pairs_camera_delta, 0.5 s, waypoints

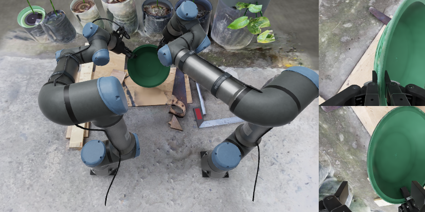R 14 -329 1007, -31 12 94, -48 84 -27, 88. L -147 -296 1101, 55 15 82, 56 66 -50, 10. Camera 1071, 1 -46 -89

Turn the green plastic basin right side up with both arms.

R: position x=+7 y=+2 z=-13 rotation rx=-5.6 ry=+6.0 rz=+6.9 | L: position x=-5 y=+16 z=+22 rotation rx=-7.0 ry=+0.1 rz=-4.1 grip=-10
